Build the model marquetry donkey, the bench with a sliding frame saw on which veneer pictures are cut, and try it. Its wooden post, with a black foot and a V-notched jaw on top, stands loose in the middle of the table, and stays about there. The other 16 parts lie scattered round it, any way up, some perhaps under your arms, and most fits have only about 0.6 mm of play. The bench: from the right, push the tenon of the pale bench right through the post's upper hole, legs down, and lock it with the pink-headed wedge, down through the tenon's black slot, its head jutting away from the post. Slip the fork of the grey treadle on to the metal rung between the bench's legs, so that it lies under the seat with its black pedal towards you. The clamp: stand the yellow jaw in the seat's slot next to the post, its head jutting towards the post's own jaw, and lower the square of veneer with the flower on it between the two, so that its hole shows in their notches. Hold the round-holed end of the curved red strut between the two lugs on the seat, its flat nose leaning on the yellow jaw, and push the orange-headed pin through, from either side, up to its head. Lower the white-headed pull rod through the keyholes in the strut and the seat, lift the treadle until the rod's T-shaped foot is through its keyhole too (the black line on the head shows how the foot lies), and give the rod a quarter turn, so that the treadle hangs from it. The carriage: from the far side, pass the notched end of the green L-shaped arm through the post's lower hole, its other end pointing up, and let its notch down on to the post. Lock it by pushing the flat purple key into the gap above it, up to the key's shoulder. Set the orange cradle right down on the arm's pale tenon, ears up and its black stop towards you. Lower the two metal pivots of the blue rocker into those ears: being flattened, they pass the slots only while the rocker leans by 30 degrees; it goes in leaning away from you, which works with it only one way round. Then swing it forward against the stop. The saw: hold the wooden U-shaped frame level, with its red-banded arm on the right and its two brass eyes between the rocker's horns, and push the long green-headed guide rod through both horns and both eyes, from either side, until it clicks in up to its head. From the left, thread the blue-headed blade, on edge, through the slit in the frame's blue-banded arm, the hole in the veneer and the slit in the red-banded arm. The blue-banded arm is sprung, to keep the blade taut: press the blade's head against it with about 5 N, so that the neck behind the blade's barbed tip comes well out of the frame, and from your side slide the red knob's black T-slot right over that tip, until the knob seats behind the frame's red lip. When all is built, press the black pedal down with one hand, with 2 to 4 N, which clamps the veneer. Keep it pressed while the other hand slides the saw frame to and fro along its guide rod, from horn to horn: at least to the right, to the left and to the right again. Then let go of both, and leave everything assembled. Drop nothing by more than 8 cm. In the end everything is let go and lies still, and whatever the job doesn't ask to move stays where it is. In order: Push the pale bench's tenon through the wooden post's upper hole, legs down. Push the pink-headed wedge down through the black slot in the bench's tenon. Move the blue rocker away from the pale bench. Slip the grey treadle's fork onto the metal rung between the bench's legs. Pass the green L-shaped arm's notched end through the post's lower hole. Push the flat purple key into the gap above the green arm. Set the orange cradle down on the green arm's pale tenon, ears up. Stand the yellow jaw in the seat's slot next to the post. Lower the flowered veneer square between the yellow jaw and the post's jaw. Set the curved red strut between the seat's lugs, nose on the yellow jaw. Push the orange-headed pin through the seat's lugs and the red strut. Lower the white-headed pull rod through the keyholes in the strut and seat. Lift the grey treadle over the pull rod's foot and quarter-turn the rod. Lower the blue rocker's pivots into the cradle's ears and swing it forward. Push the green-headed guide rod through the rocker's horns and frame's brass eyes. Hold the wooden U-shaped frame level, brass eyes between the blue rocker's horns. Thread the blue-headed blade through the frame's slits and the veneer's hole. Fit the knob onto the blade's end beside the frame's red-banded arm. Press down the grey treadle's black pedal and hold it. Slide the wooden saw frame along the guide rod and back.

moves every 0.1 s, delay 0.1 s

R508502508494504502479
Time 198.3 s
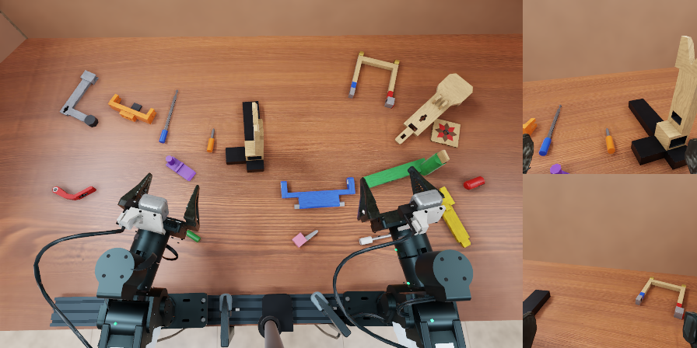C572 R559644297477496597597500523095 L457653298524510596597503475095

R515503515488508504479
R523504523483511505491
R527495526484514507500
R530494530485515507500
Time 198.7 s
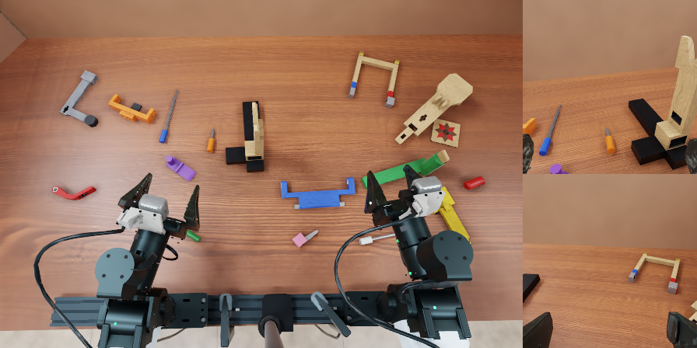C572 R564649303485516598599506514074 L457653298524510596597503475095

R531496532486516508500
R532497534486516508500
R533497534486516508500
R533497535486517508500
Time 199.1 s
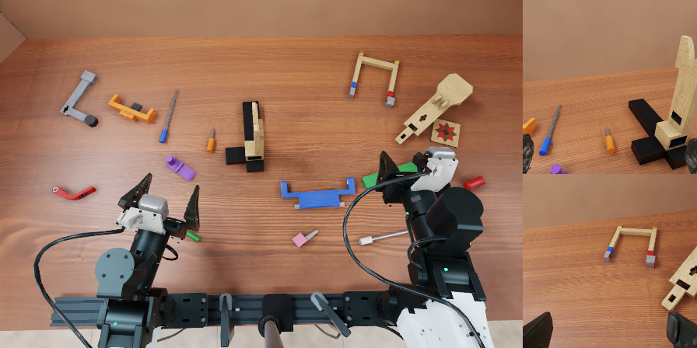C572 R573652313497536593599515497074 L457653298524510596597503475095

R533499535485517507500
R534500536485517507500
R535499536486517506500
R535500535486517506500
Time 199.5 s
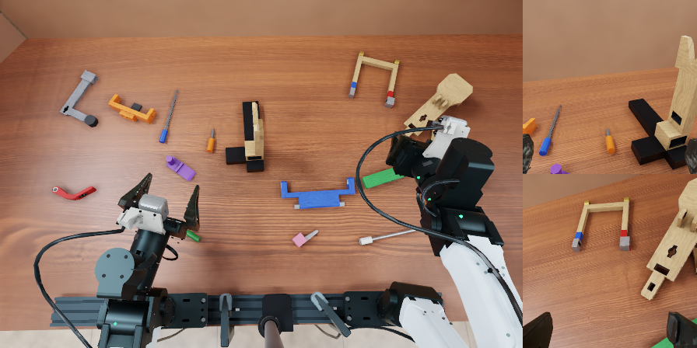C572 R582658323507558581596519478074 L457653298524510596597503475095

R535499536487517505500
R535501537487517505500
R535503537487517505500
R527499527492514503500
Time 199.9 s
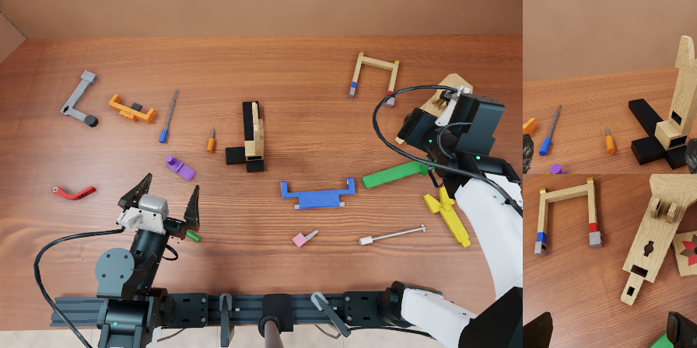C572 R591661334513574565590519460074 L457653298524510596597503475095

R528499528492513502500
R530501530490514503500
R527501529493512502500
R528504528491513502500
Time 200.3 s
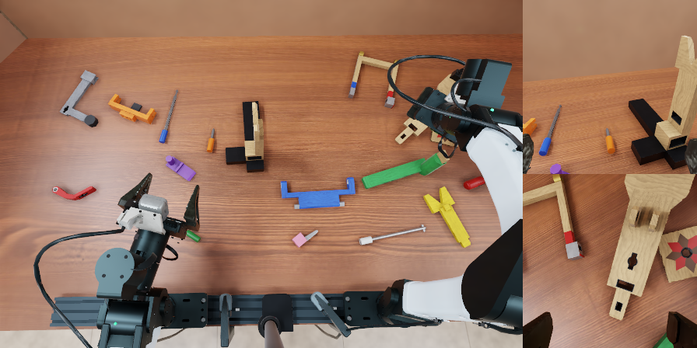C572 R598664342517583553584516448074 L457653298524510596597503475095

R529504529489514502500
R527502528493512501500
R527505524493512501500
R525506519491511501500
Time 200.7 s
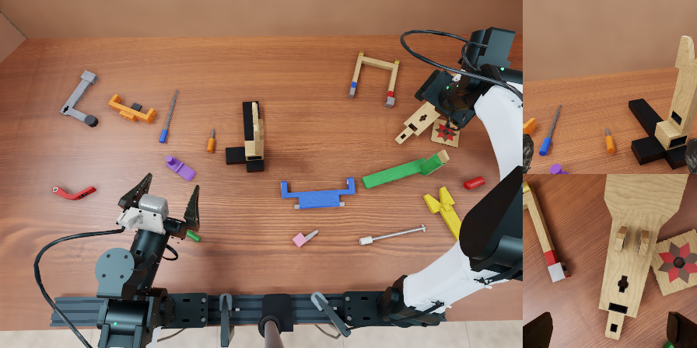C572 R603666348517590539578511438074 L457653298524510596597503475095

R525506522492511501500
R520507517495509500500
R518507513496508499500
R517506509496508499500
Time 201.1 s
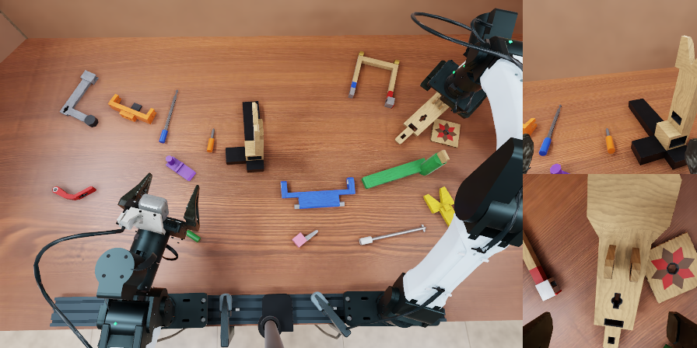C572 R608668353517594529573507432074 L457653298524510596597503475095

R517507508496508499500
R517509507496507499500
R516509507496507499500
R515509507496506499500
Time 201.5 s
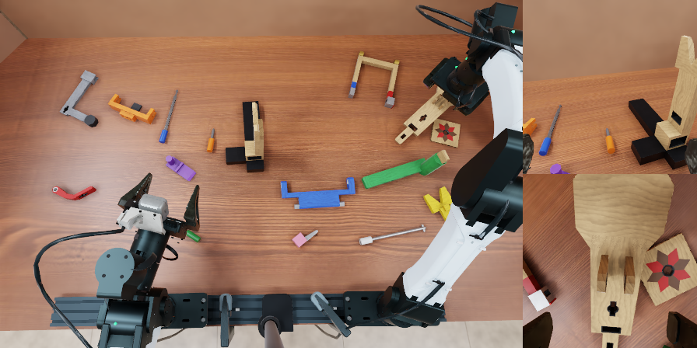C572 R610670354517596523570504428074 L457653298524510596597503475095

R515508507496506499500
R513507506497505499500
R512505505499504498500
R510504503500504498500
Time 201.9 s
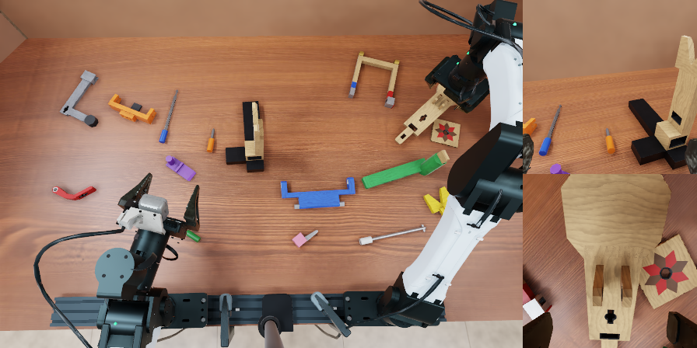C572 R612672355517597518568502426074 L457653298524510596597503475095

R509503502500503498500
R509503502500503498500
R509503502500503498500
R507503502
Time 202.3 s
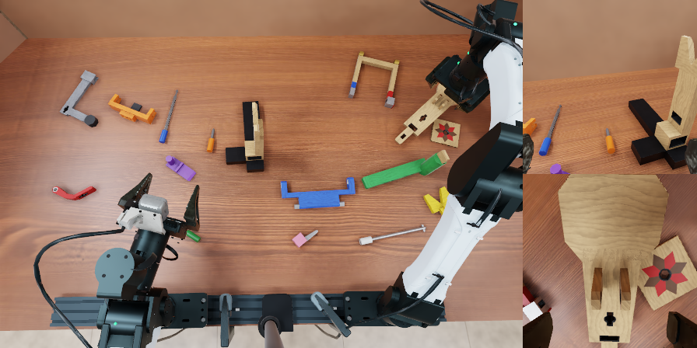C572 R613672355518597518566502425074 L457653298524510596597503475095

R504503501
R502502501
hold
hold
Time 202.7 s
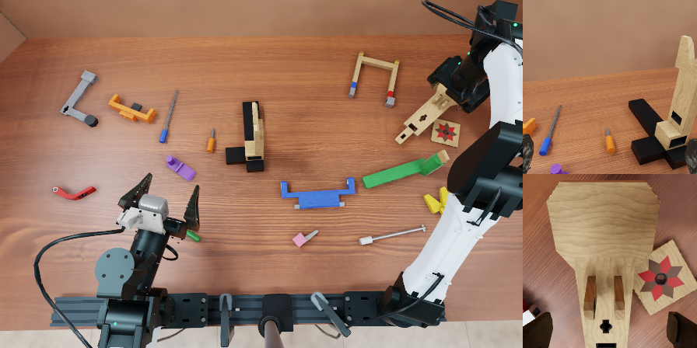C572 R614672355519597517565501424074 L457653298524510596597503475095

hold
R501506503
R502513504
R502518504
R501522501
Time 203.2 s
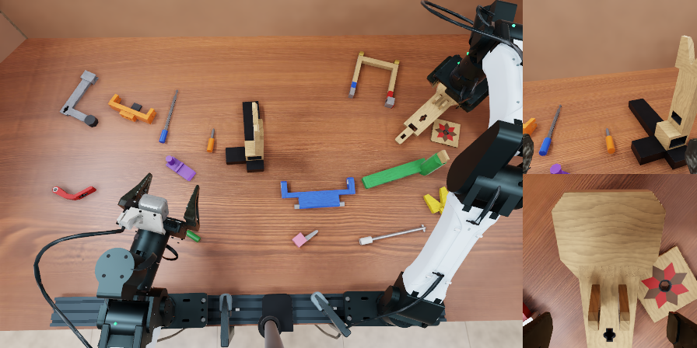C572 R615674358520596520565502424074 L457653298524510596597503475095

R500524498
R499525495497499501500
R499524493496499501500
R499521492496499501500
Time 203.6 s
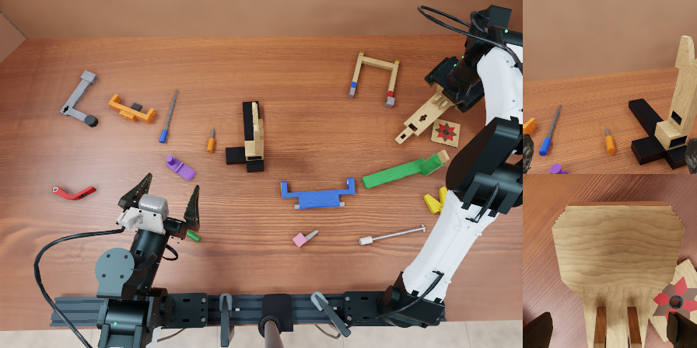C572 R616679359521596521565503424074 L457653298524510596597503475095

R499519493496499501500
R499516493496499501500
R498517493496499501500
R499517493497499501500
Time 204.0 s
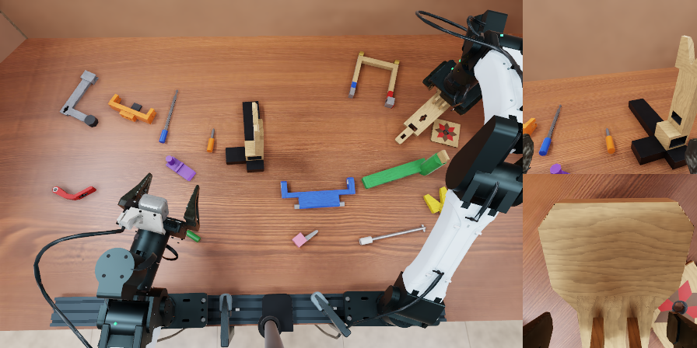C572 R616681360521596521565503424074 L457653298524510596597503475095

R499518493496499501500
R498515492496499501500
R497513492496499501500
R497510492497499501500
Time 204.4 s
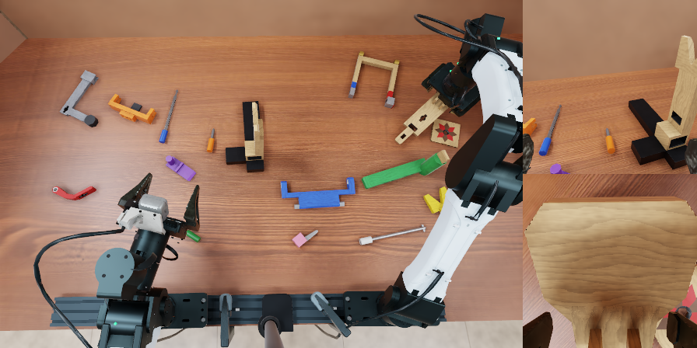C572 R617683360521596521565503424074 L457653298524510596597503475095

R497509493497499501500
R497509492497499501500
R497508493497499501500
R498506494
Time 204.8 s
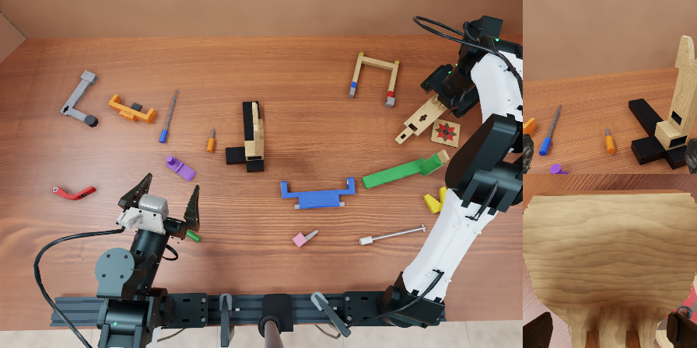C572 R616685358520596519565502424074 L457653298524510596597503475095

R498501497
R499500498
hold
hold
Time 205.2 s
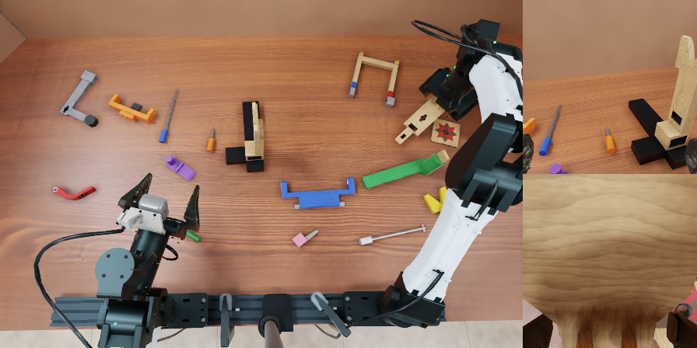C572 R616686358520596518565501424074 L457653298524510596597503475095

R500498500
hold
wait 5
R499498500500500500462
R499498500500500500462
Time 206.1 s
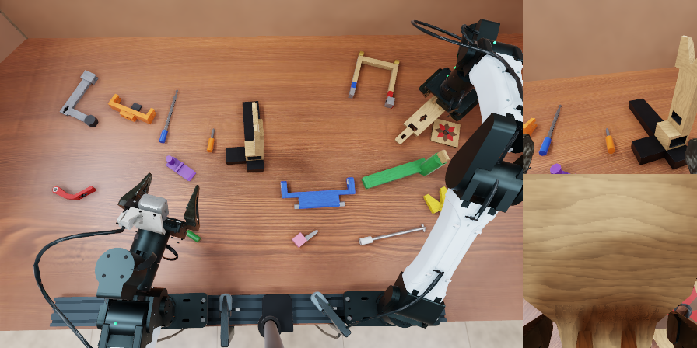C572 R616686358520596518565501424054 L457653298524510596597503475095

R499498500500500500482
R500498500500500500489
R500498500500500500489
R500498501500500500489
R500498501
R500498502
R500498502
R500498502
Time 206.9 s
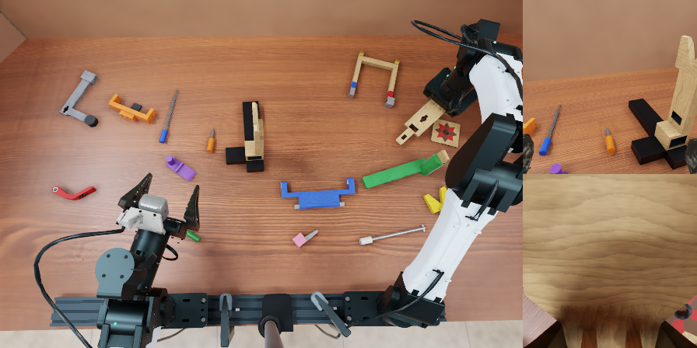C572 R616686358519597518565501424048 L457653298524510596597503475095

R501499503
R501499503
R500499502
R501499503
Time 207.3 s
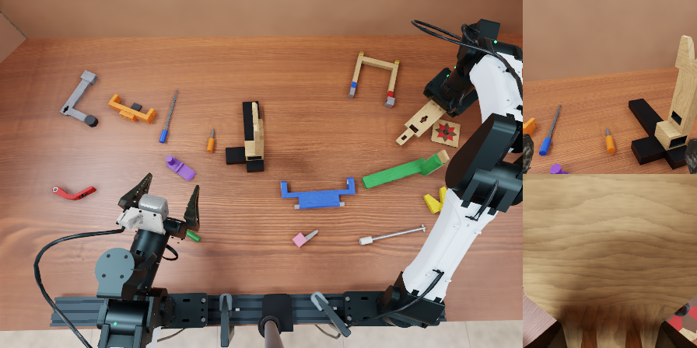C572 R616686357519597517565500424048 L457653298524510596597503475095

R501500502
R500500502
hold
hold
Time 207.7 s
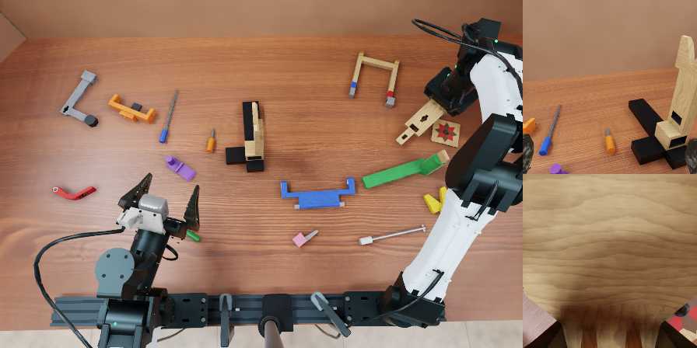C572 R616685358519597517565501424048 L457653298524510596597503475095

R500489501 L511500502497500499500
R500477501 L522501503494499499500
R489471499501502501490 L531499502493497500500
R479473497501505503490 L527490501495491500500
R471474493500507505490 L522483501497487499500
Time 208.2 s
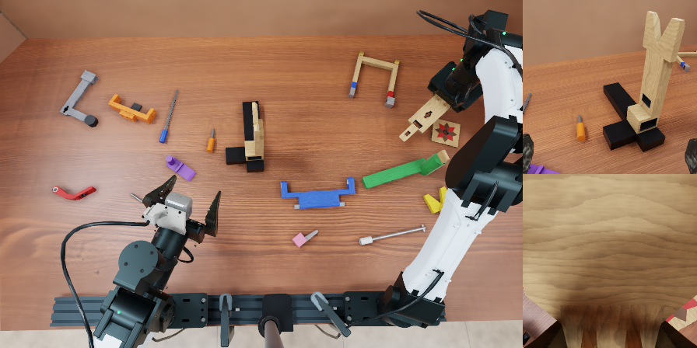C572 R615681356518597514564499423048 L472657297535521591593503464095

R461471496503509505490 L519482503497485499500
R455470497505510506490 L520482503497485499500
R452472492504512507490 L523482503497486498500
R464480489502510506490 L513482504500487496500
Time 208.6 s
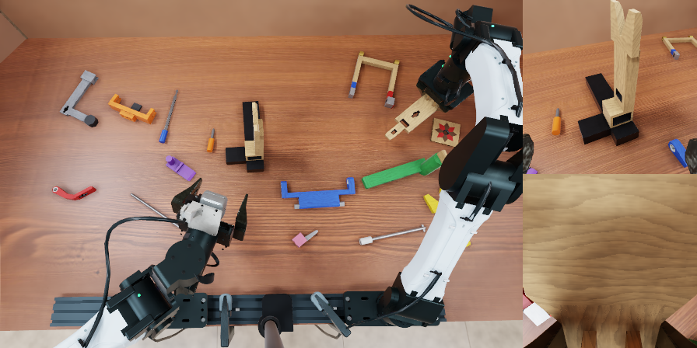C572 R603675355515598513558502419048 L483657295529531591594506468095

R465488486501511506490 L517482503501488495500
R461492481499512507490 L525484501500490495500
R455491479499513508490 L536482500499492495500
R463488485500510506490 L523485501500493494500
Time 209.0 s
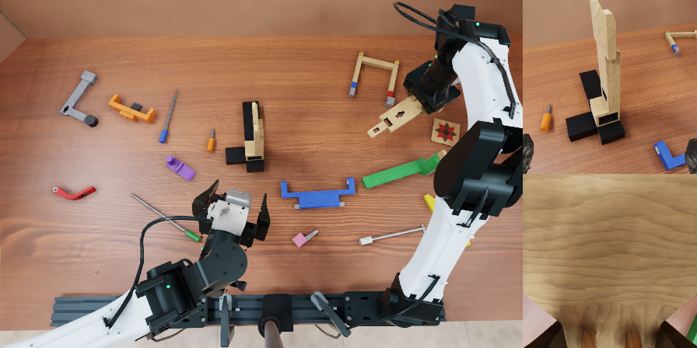C572 R593675351512599510549503413048 L493657294523535591596508472095

R463489484500511506490 L522486501500493494500
R461492482499512507490 L527488499499494496500
R456495478498513508490 L536490497498495497500
R465494483499510506490 L525489499500495495500
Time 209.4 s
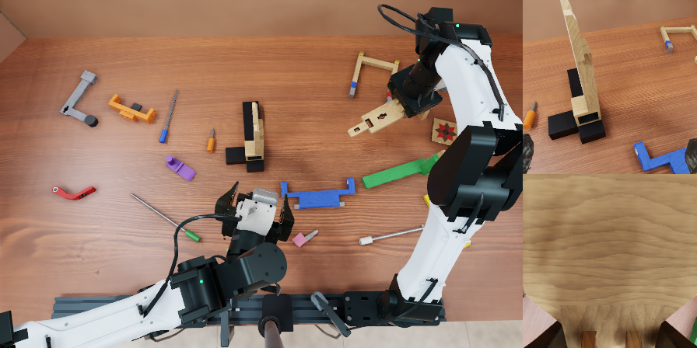C572 R582674348508599508541504409048 L502656293520539590596509475095

R464495482499511506490 L519488500500495494500
R462496480499512507490 L517490500500495495500
R457498478499514508490 L522490499499496496500
R466496485500510506490 L515491500500497496500
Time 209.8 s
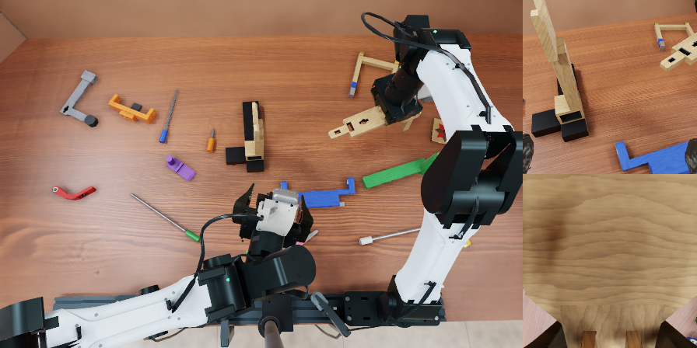C572 R572676343504600505531504405048 L508656292518541589597507477095

R465498484499511507490 L512491500501497496500
R463500481499512507490 L511491500501497497500
R458502477498513508490 L514492499501497497500
R466499482499509506490 L510492500501498497500
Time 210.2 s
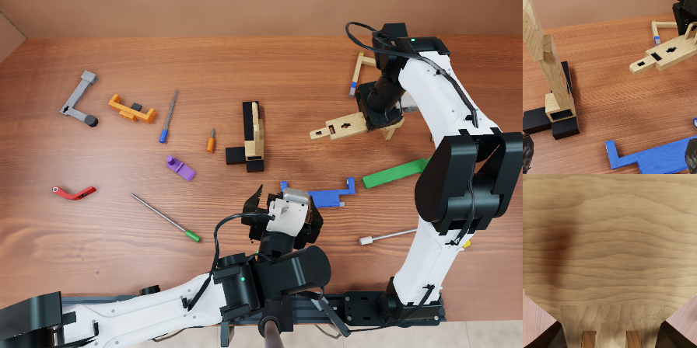C572 R561678339500600503522503403048 L512656292518542589597506477095

R467499481498510506490 L506492501502498497500
R469500481498510506490 L503492501502498497500
R469500479497511506490 L503492501502498498500
R472499482498508505490 L503492501502498498500
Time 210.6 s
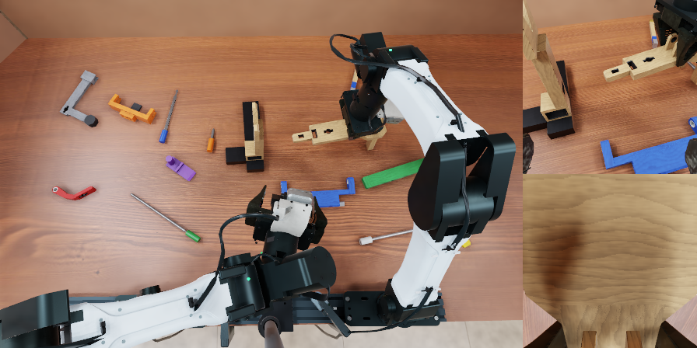C572 R552680335496600501514502401048 L512656292518542589597505478095

R475498484499507504490 L503492501502498498500
R479497486499506503490 L502493501
R481497486499505503490 L501496500
R483497488499504503490
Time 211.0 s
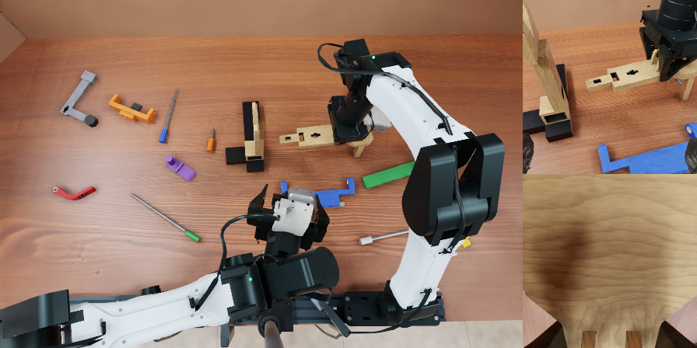C572 R546681333494600501509501400048 L513654292517540590598504479095

R486497488499503503490
R487497489
R486498489
R485499489
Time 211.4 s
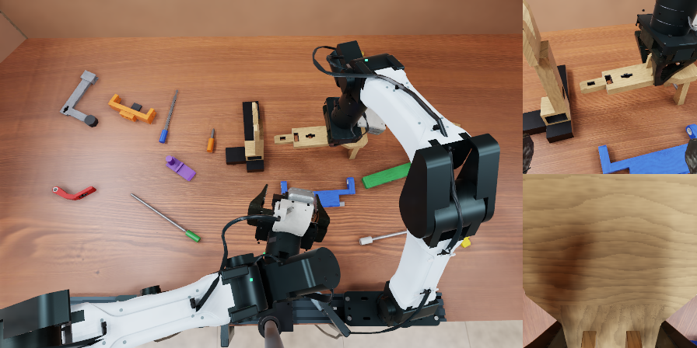C572 R544681333494600501507502400048 L513654292517540590598504480095

R486499489
R488499489
R490499490
R492499490
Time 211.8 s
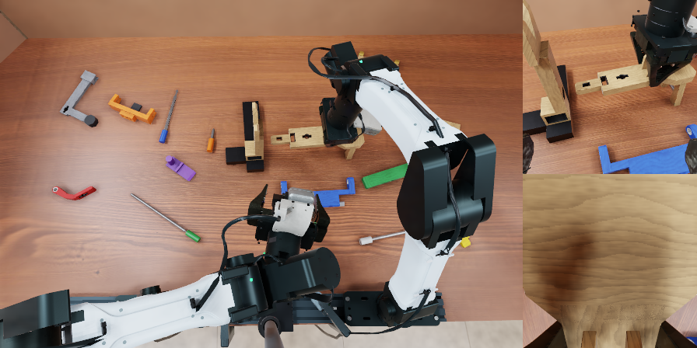C572 R542681332494600502506502400048 L513654292517540590598504480095

R492499490
R492499490
R492499490
R493499491
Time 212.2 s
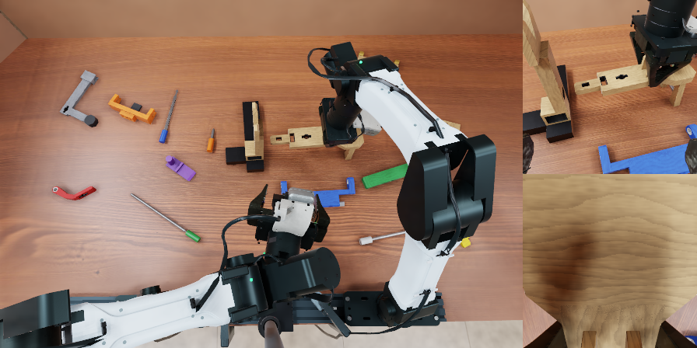C572 R541681332494600502506502400048 L513654292517540590598504480095

R496499493
R498500496
R499500498
hold
